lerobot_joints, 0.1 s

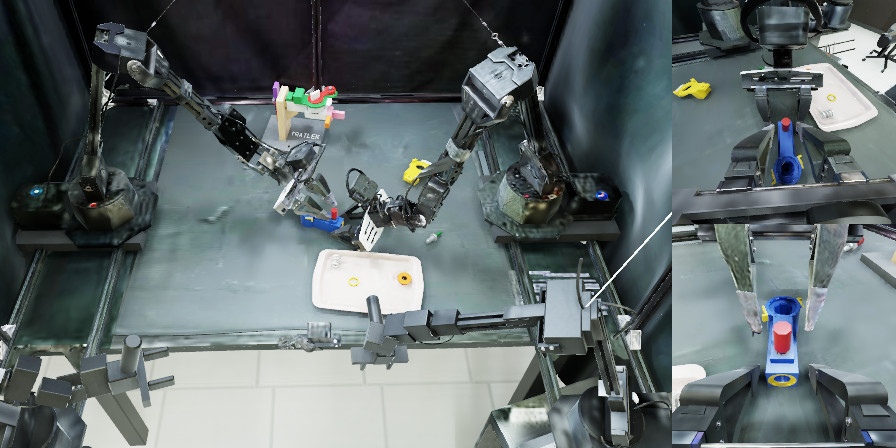R joints 21 24 47 55 -49 -18, -34 -50 16, 33 80 -50, 93 -38 1, 46. L joints 8 20 37 50 -34 -29, -22 -18 67, -33 -80 -50, -93 38 0, 33. Camera -883 -16 1017, 65 -2 -76, -2 -100 0
{"right_j1.pos": 21.5, "right_j2.pos": 24.1, "right_j3.pos": 47.2, "right_j4.pos": 54.8, "right_j5.pos": -48.9, "right_j6.pos": -17.8, "right_grip.pos": 76, "left_j1.pos": 7.5, "left_j2.pos": 20.0, "left_j3.pos": 36.6, "left_j4.pos": 50.4, "left_j5.pos": -33.7, "left_j6.pos": -28.9, "left_grip.pos": 55}

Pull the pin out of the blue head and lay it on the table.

{"right_j1.pos": 21.5, "right_j2.pos": 24.4, "right_j3.pos": 46.5, "right_j4.pos": 54.8, "right_j5.pos": -49.0, "right_j6.pos": -17.4, "right_grip.pos": 77, "left_j1.pos": 7.0, "left_j2.pos": 21.3, "left_j3.pos": 35.1, "left_j4.pos": 50.0, "left_j5.pos": -33.4, "left_j6.pos": -28.6, "left_grip.pos": 54}
